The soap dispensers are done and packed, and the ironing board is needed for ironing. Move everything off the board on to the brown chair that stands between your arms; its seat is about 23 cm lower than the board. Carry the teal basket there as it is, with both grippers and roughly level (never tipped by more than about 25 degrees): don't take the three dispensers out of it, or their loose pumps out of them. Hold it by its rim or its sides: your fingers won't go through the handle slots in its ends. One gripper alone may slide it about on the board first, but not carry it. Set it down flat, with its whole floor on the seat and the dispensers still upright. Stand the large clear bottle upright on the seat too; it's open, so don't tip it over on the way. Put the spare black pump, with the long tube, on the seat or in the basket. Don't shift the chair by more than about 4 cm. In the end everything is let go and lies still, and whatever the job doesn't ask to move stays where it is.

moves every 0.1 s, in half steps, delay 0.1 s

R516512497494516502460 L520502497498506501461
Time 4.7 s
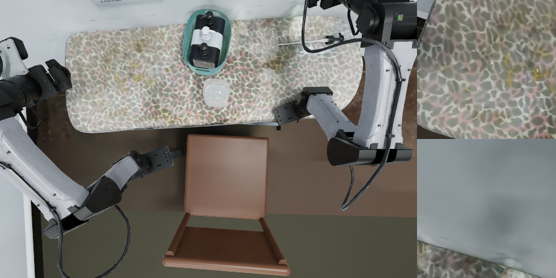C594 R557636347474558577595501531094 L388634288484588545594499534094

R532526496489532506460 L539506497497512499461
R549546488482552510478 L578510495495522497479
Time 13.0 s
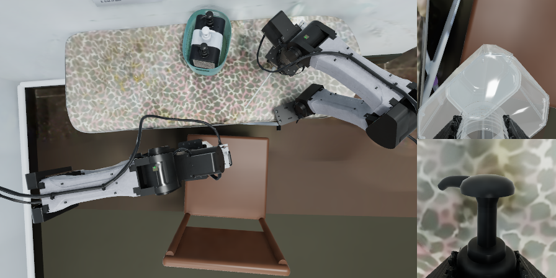C594 R541691309500598517584509446031 L483666234525597504513501401024

R428492385506438498490 L519556392497544472490
R430496380506436500490 L524564395494544470490
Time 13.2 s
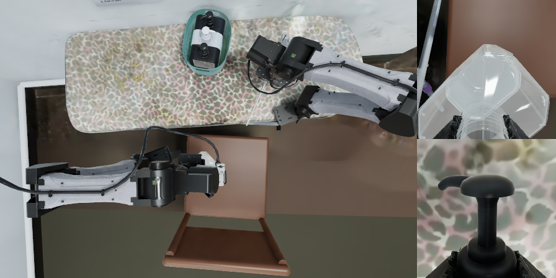C594 R534691299498599517593508465031 L481673224526597500498500400024

R441506368506436500490 L528570400492542469490
R451516360507436502490 L532572401491542467490
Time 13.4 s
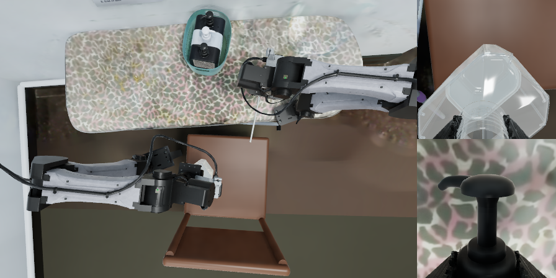C594 R528691288495599516599508487031 L478683216526597496484500401024

R455522353504434505490 L536574399489540468490
R451524348501432510490 L539574394487540466490
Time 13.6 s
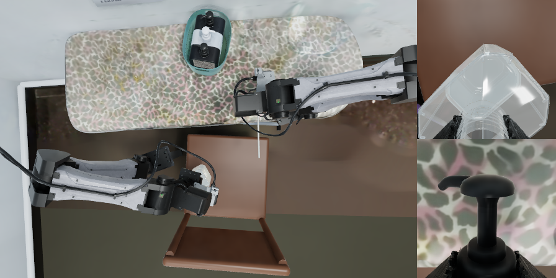C594 R526693275495599516600504509031 L475692209525596493472500404024

R444534346501428515490 L542574404485536469490
R442542344499422515490 L540576411485532473490
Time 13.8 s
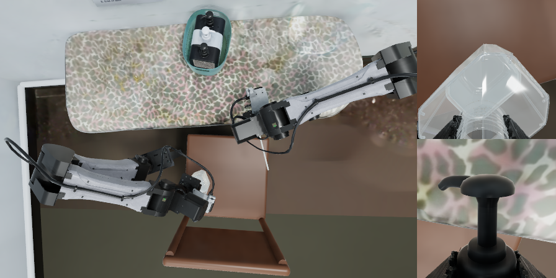C594 R524696263493599515596502530031 L473702203525596489461500408024

R438554358497420516490 L541566434486520477490
R432562367495414516490 L541556446487514479490
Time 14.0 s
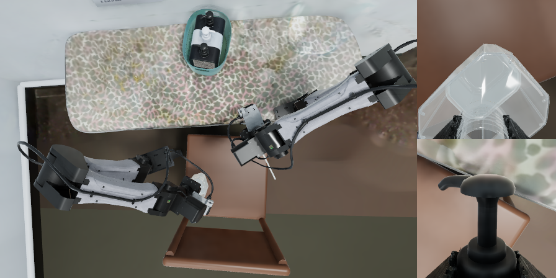C594 R522701252491599514588501548031 L472711199524596487454499411024

R425574384496410518490 L544534460487508479490
R424584393494406519490 L544520466487506479490
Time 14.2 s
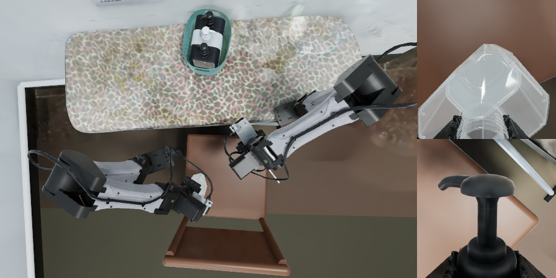C594 R519707243488599512576501565031 L471718198523596487452499412024

R419596409494402519490 L539514472490504482490
R416606420494400519490 L532516477491504486490
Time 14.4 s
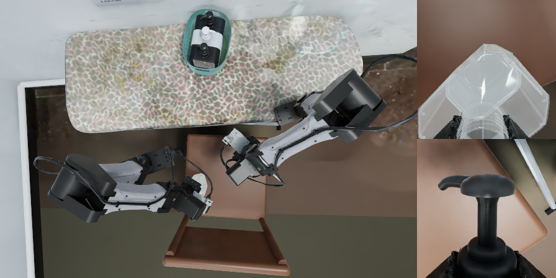C594 R515715238486598510561501579031 L471722197524596486452499413024

R418620443494398519490 L515512487496504495490
R418632462495400516490 L501506496501504502490
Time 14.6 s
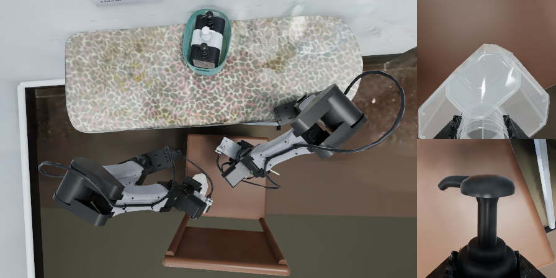C594 R510725233483598507541501591031 L471724197523596486451499413024

R422640488497408516490 L504498494
R427644501498414513490 L504498494
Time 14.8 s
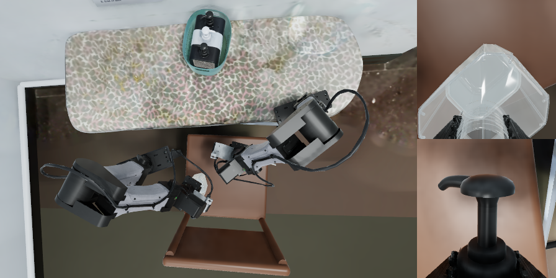C594 R506737233483598504521499598031 L471725197523596486451499413024

R443630500496432512490 L504498494
R449614492493448511490 L504498494
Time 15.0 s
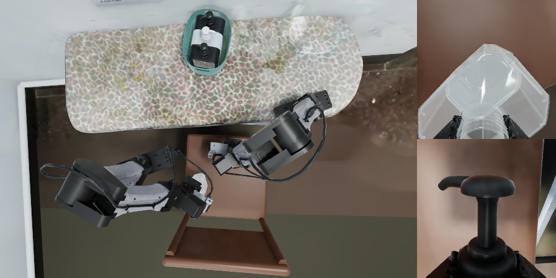C594 R503750237485599504504497600031 L471725197523596486451499413024

R458582480491466511490 L504498494
R472564480492478509490 L504498494
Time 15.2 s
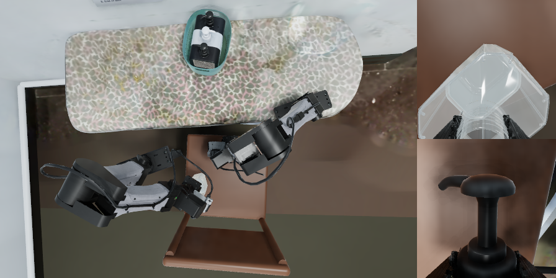C594 R502760239486599503494496600031 L471725197523596486451499413024

R482534483492486509490 L504498494
R489514485492490507490 L504498494
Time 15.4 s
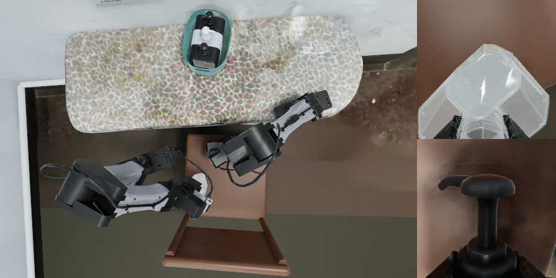C594 R500765238485599502490497599031 L471725197523596486451499413024

R489502487492494507490 L504498494
R490500489494494506490 L504498494
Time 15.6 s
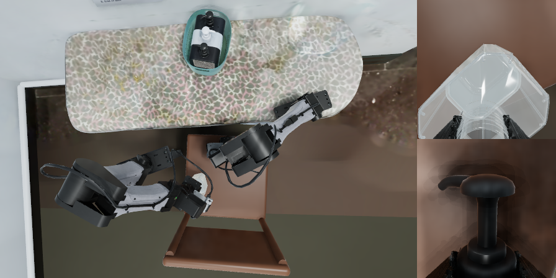C594 R500766238484599501489497599031 L471725197523596486451499413024

R492500490494494506490 L504498494
R494500489495494504490 L504498494
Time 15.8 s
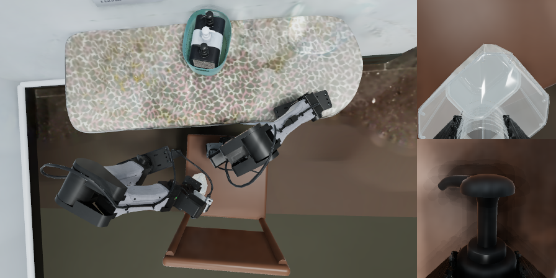C594 R499766238484599501488498599031 L471725197523596486451499413024

R497502492495496504490 L504498494
R503502497 L504498494
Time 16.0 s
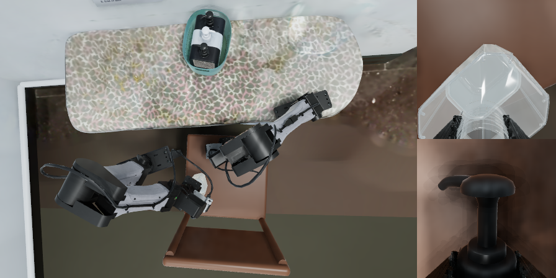C594 R498766237482598499487499599031 L471725197523596486451499413024

R504502501 L504498494
R509504503 L504498494
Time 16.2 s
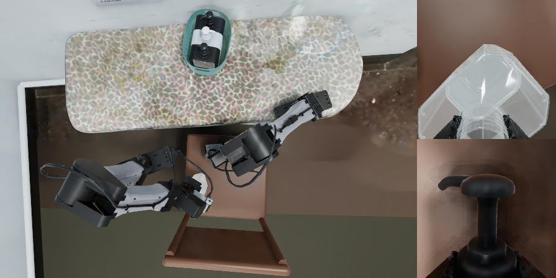C594 R498766236481598497487500599031 L471725197523596486451499413024

R510504505 L504498494
R508504504 L504498494
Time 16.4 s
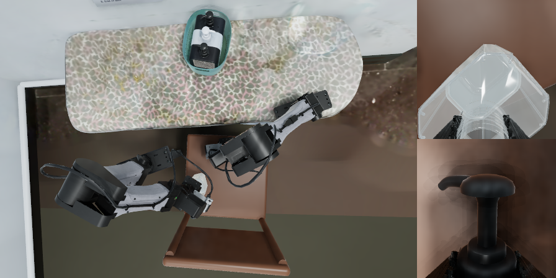C594 R498766236481598497486500599031 L471725197523596486451499413024

R505502503 L504498494
L504498494
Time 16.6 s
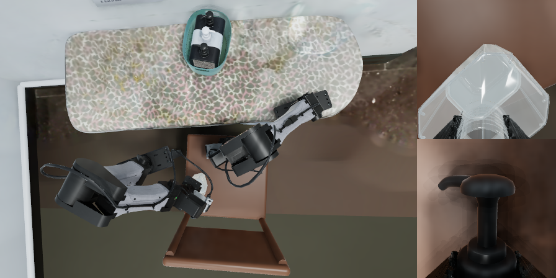C594 R498766236481598497486500599031 L471725197523596486451499413024

L504498494
L504498494
R500506500 L504498494
R501514502 L504498494
R500512500502500499515 L504498494500504500523
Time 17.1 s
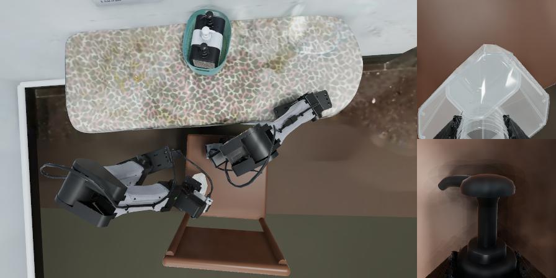C594 R499767237482598498486500599031 L471725197523596486451499413024

R497506497500500500515 L504498494500504500523
R494504496500500500514 L504498494500504500521
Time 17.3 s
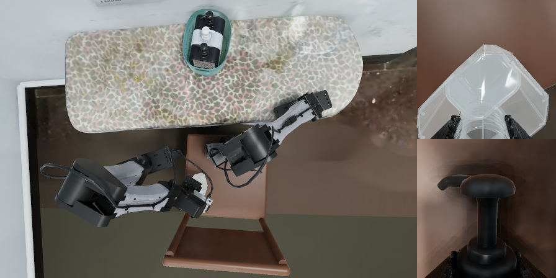C594 R500768237483598498486499599038 L471725197523596486451499413036

R492500496 L503498495
R489498493 L504498494
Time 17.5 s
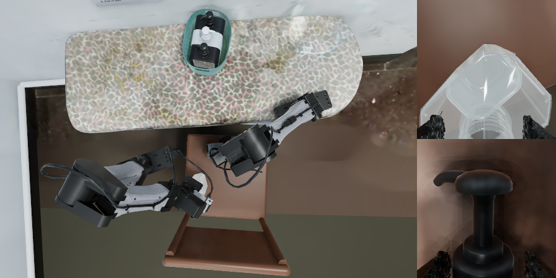C594 R500768237483599498486499599045 L471725197523596486451499413047

R489498493 L504496494
R497478499502502499500 L492480503502504506500
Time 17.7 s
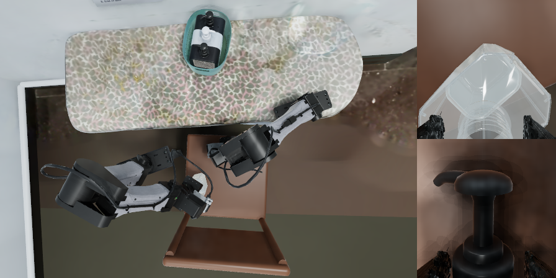C594 R500768237483598498486499599045 L471725197523596486451499413047

R511458507504502494500 L477466512506502513500
R525414506506506494500 L475442515506502511500
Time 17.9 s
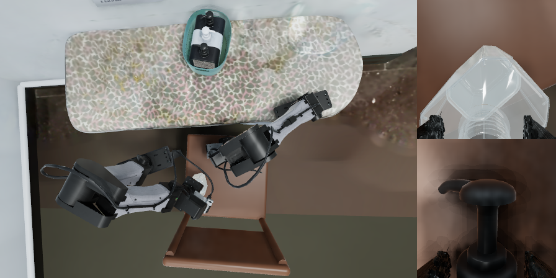C594 R499768237483598498486499599045 L471724197523596486450499413047

R534372501506512494500 L475428515506500511500
R555344488506514498475 L475424519506500511500
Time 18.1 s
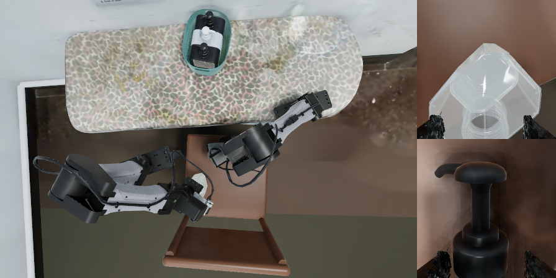C594 R501763238485599499487499599045 L471718197522597486450499413047

R580342480509516501475 L472426524508498512500
R604348508514514497486 L466430537511498513473
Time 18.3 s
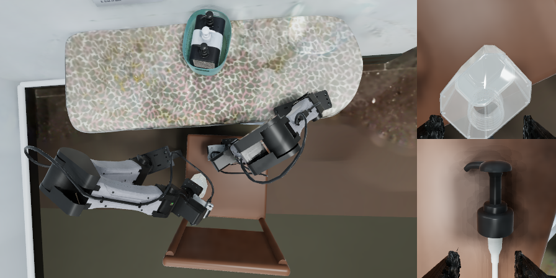C594 R503750234482598497489501599027 L471712197523596487450500414047

R608352538519514494500 L465430546513496515473
R586354581519512494500 L468428561515496514485
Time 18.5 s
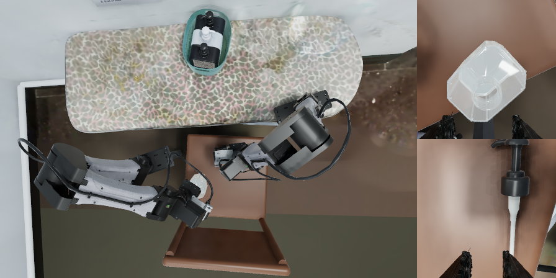C594 R510738230481598497488501599020 L471706198521597488450500414028

R570356608518510496500 L471428571515496514500
R551370635517506494500 L472430585517498513500
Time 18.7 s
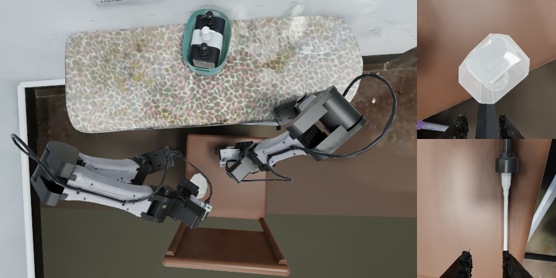C594 R514725233480598497490501600020 L470699201520597490451501413020

R540386651516502492500 L470432594517500513500
R532402660516498491500 L473436608516500511500
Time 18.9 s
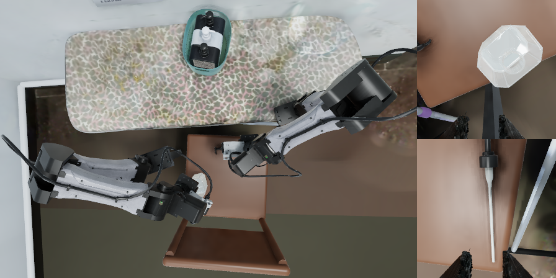C594 R515713241477597497494502600020 L470693207519598493453503412020

R538412658515494489500 L476440618516502511500
R546416649511490488500 L479448632518502511500
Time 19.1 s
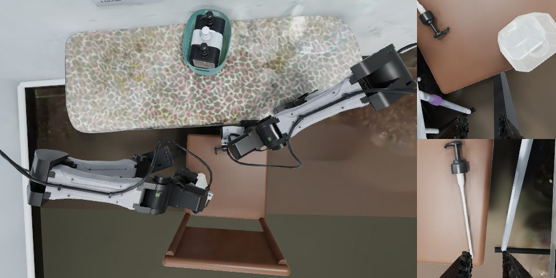C594 R514705254476597500499500600020 L470688216518598497456505410020

R546414637506486492500 L483454639518502511500
R544408626501484497500 L485462651519500513500
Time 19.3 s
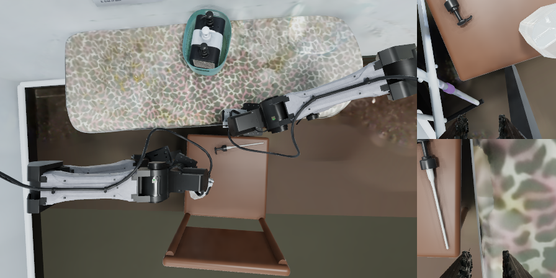C594 R516699267477597503502497600020 L471683227517598501460508409020

R549408621498482501500 L489470656520498515500
R558414618499480503500 L492474659520496516500
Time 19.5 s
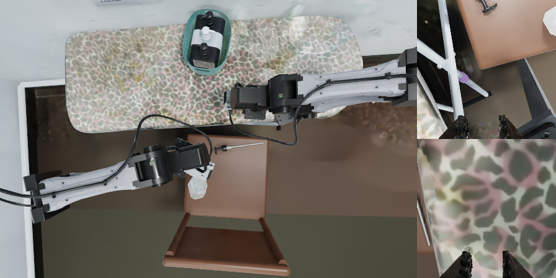C594 R517692280476597505506497600020 L471680239515599505465510407020

R563420614499480504500 L496474659520494516500
R568424610500480506500 L503474659518492517500
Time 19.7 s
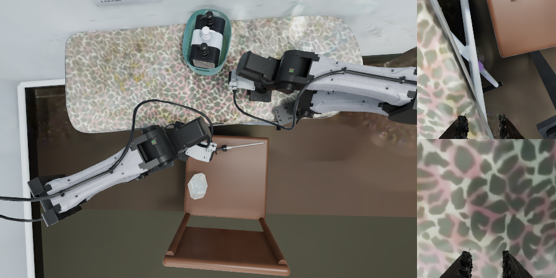C594 R521685292475597505509497600020 L471678252512599509469513406020

R570426609501480508500 L508474662518490517500
R573432606500484506500 L515478657516488518500
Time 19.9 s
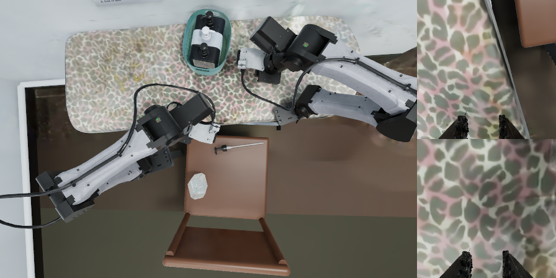C594 R526680305474596507512496599020 L473676265508599513472515405020

R573440604497486505500 L516478657517486520500
R563450587497492505500 L518482650515484520500
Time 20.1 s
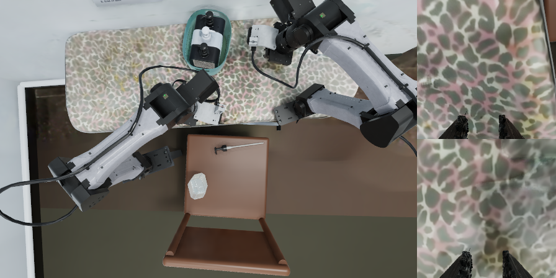C594 R533675317474596509516495599020 L476675279504598517475517405020

R552454573498498507500 L516484644513482521500
R527468531498496507500 L515488621510484518500
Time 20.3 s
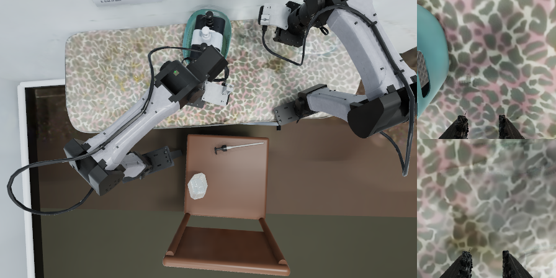C594 R539672327474596510519495598020 L480673292501598521478521405020

R508478499498492507500 L513490601509486514500
R497484480497492505500 L496496556504492511500
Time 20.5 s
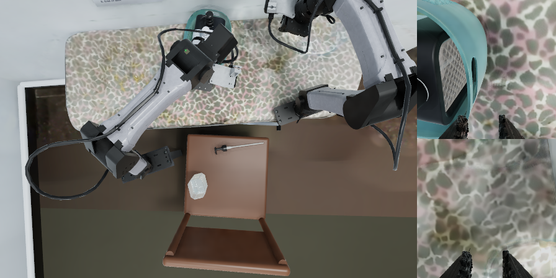C594 R542670332473596511519495598020 L485672302499597525481524405020

R495486478496494506500 L480498523501494510500
R496486480497496505500 L472502503497496511500
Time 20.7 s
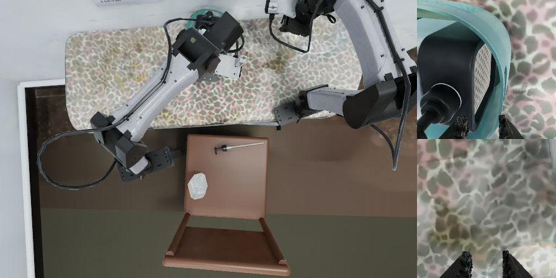C594 R542670331473596510518495598020 L487672307498596526483526405020

R496486482497496505500 L473502503499496511500
R495486485 L476500504499496509500
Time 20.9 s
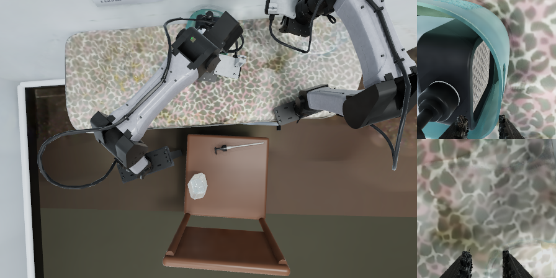C594 R542670331472596509517496598020 L486672307498597526482525405020

R497486491 L477500506501496508500
R498488494 L480500504501496508500
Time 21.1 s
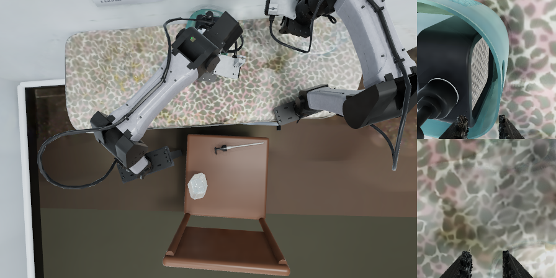C594 R541669330472596507516497599020 L485672307496597526482525405020

R499492496 L487502504500496506500
L494502502
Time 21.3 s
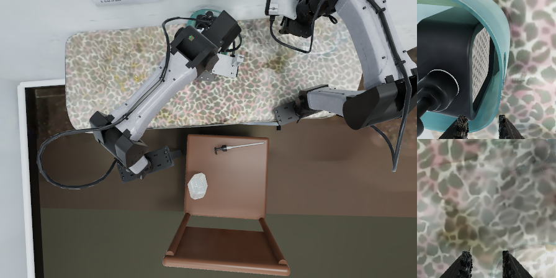C594 R541668329471595508516497599020 L484671307494596526483525405020

hold
hold
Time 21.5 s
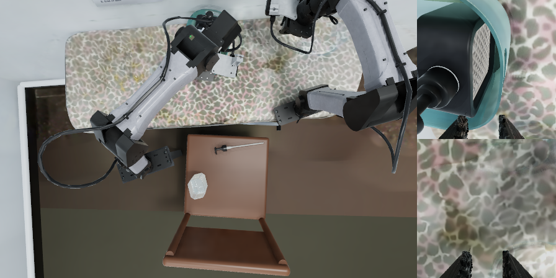C594 R541668329470595508516497599020 L483672308493596526483524405020

hold
hold
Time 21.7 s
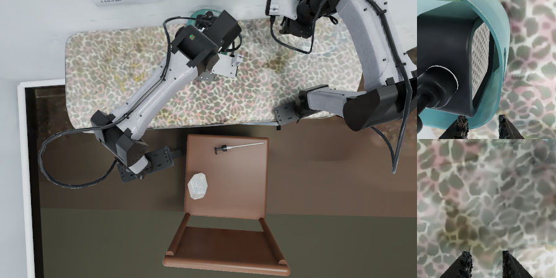C594 R541668329470595508516497599020 L483672308493596526483524404020

L496516501496500501500
L492532503493498504500
L488552502488498508500
L485568501485498511500
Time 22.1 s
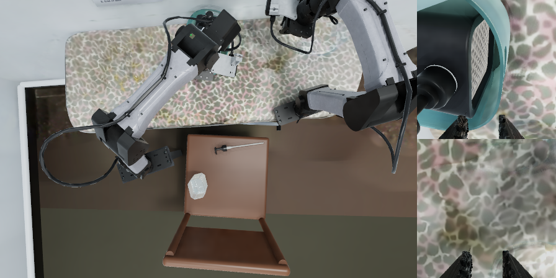C594 R541668329470595508516497599020 L482673308491597524483523404020

L487572498483498512500
L490572495483500512500
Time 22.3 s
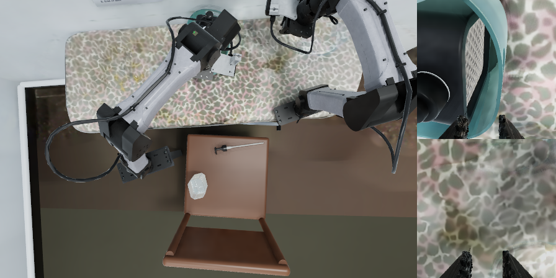C594 R541668329470595508516497599020 L481678309488597521484519403020

L492564494485500511500
L494560494486500509500
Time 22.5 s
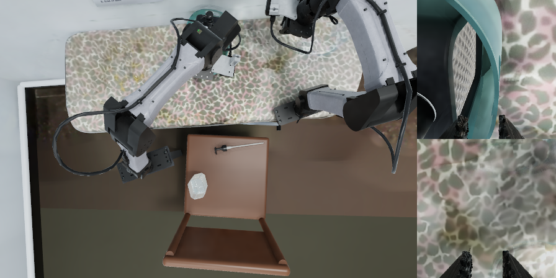C594 R541668329470595508516497599020 L480683309484597517484514402020

L494542494491500505500
L496526493495500504500
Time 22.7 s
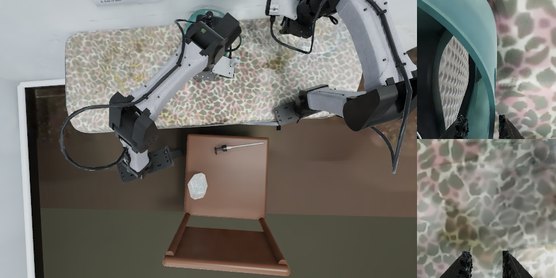C594 R541668329470595508516497599020 L480687309482597514484511402020

L498514494
L500514494
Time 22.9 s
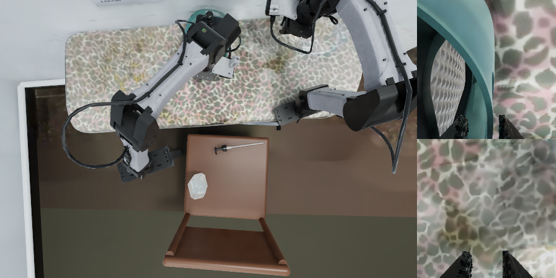C594 R541668329470595508516497599020 L480688309481597513484510402020

L500512494
L500512494
L501512496
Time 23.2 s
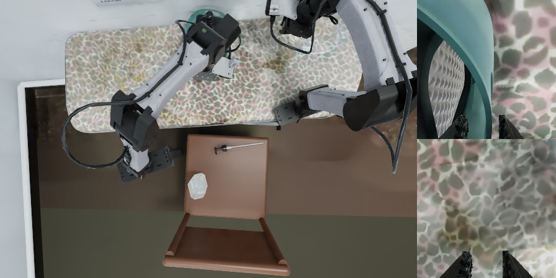C594 R541668329470595508516497599020 L479688309481597512484509402020

L501508497
L504504499
